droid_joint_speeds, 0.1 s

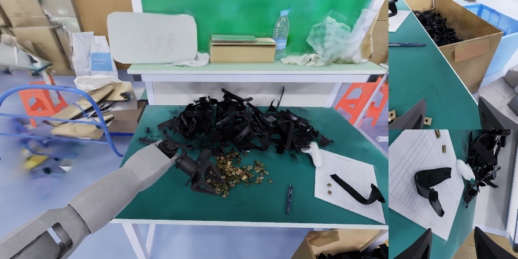R joints -39 -98 79 91 15 27 -21, 500 -608 93, 83 41 -39, 37 14 92, 45. L joints 48 31 -59 -76 35 0 84, 546 -18 93, -49 -81 -33, -86 50 4, 55. Torso joints -415. Base. Camera 155 61 634, 79 0 -61, 0 -100 0

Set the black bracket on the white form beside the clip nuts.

[0.00, -0.21, 0.00, 0.08, -0.04, 0.07, 0.00, 0.49, 0.00, 0.00, 0.00, 0.00, 0.00, 0.00, 0.00, 0.37, 0.000, 0.000, 0.000, 0.00]
